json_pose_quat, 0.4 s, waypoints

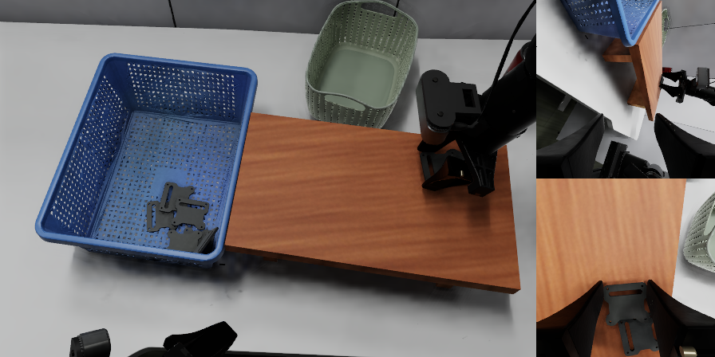R 332 -181 137, -2 39 -92, 100 0 -2, 50. L 92 70 145, 66 -60 -44, 33 -29 90, 57. Camera -2 11 691, 48 2 -88, 5 -100 0
{"right": {"position": [0.332, -0.181, 0.137], "rotation": [0.145, -0.695, -0.692, -0.133], "gripper": 0.050}, "left": {"position": [0.092, 0.070, 0.145], "rotation": [0.483, 0.776, 0.346, 0.212], "gripper": 0.057}}

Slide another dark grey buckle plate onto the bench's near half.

{"right": {"position": [0.320, -0.159, 0.143], "rotation": [0.138, -0.711, -0.675, -0.140], "gripper": 0.044}, "left": {"rotation": [0.482, 0.776, 0.347, 0.211], "gripper": 0.058}}
